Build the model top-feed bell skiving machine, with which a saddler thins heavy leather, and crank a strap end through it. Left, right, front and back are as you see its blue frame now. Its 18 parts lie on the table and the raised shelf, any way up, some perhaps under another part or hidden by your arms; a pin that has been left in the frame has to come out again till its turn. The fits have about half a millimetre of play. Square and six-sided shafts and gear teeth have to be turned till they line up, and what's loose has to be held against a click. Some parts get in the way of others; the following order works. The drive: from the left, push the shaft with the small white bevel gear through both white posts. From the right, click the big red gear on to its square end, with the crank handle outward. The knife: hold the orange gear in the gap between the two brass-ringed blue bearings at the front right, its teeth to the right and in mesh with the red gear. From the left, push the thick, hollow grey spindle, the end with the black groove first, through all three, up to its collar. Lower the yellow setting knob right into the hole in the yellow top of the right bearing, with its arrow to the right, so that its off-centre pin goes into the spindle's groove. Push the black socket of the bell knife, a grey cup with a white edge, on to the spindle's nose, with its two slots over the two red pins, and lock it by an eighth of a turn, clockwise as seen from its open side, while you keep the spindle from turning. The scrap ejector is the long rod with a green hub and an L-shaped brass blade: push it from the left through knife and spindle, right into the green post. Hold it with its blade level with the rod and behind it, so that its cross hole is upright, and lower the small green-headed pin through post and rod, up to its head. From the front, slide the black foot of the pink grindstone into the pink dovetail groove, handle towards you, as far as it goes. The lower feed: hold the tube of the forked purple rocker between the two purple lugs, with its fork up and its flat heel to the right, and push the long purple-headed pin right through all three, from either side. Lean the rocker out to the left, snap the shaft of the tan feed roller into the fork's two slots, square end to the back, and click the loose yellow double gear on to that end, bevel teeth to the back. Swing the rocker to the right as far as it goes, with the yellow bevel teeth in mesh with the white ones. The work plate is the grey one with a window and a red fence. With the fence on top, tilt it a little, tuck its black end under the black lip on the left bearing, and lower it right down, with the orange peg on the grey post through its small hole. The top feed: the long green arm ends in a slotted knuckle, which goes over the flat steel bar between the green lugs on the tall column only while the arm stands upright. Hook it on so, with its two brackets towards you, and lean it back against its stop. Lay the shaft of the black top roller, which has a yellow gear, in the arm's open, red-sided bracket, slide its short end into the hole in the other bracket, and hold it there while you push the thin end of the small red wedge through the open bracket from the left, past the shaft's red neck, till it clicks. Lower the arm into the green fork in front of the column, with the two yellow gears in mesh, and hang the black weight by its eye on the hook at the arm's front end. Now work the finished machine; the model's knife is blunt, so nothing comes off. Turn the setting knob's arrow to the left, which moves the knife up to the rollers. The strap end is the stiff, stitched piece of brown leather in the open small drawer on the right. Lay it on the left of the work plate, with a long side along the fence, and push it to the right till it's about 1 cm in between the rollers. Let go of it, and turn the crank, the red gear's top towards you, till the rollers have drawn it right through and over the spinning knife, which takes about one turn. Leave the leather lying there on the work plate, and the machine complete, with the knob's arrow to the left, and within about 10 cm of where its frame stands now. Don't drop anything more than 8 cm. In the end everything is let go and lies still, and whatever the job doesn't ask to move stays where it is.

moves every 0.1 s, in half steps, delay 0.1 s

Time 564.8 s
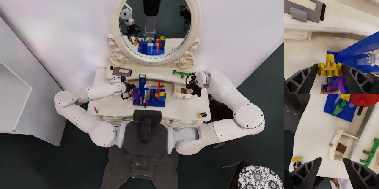C562 R588756394491598520477479595046e614667310 L479786417534581549593465493045e398705345

L500502496
L502502496
L502502496
L500502496
